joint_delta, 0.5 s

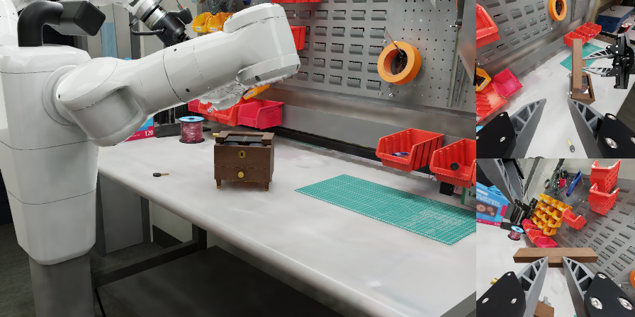R joints 36 -38 -38 -125 76 3 -31, 540 6 283, 81 57 -10, 53 -66 53, 24. L joints 103 47 -113 -93 -105 36 -38, 516 163 328, 50 -49 -72, -75 -66 -7, 36. Camera -434 -978 471, 67 69 -28, 72 -70 0

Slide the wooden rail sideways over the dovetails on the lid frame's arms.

R490597468488519475541476 L523437558503609420409499
